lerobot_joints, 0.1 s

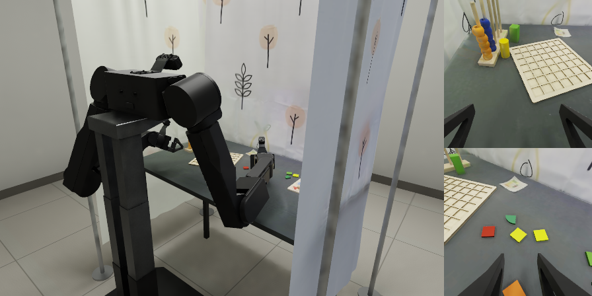R joints -14 13 11 -87 -17 28 34, 506 -110 65, 72 54 -43, 61 -79 4, 38. L joints -20 -11 10 126 15 -1 -44, 332 273 111, 89 0 -45, 0 -100 0, 99. Camera -559 -776 589, 72 60 -34, 64 -77 0
{"right_j1.pos": -14.2, "right_j2.pos": 13.1, "right_j3.pos": 10.8, "right_j4.pos": -87.3, "right_j5.pos": -17.1, "right_j6.pos": 27.7, "right_j7.pos": 34.2, "right_grip.pos": 38, "left_j1.pos": -20.3, "left_j2.pos": -10.7, "left_j3.pos": 9.8, "left_j4.pos": 125.8, "left_j5.pos": 14.6, "left_j6.pos": -1.5, "left_j7.pos": -43.6, "left_grip.pos": 99}

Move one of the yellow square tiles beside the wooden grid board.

{"right_j1.pos": -20.7, "right_j2.pos": 14.7, "right_j3.pos": 14.8, "right_j4.pos": -78.8, "right_j5.pos": -19.0, "right_j6.pos": 35.8, "right_j7.pos": 33.4, "right_grip.pos": 37, "left_j1.pos": -20.3, "left_j2.pos": -10.8, "left_j3.pos": 10.0, "left_j4.pos": 126.1, "left_j5.pos": 14.6, "left_j6.pos": -1.5, "left_j7.pos": -43.6, "left_grip.pos": 99}
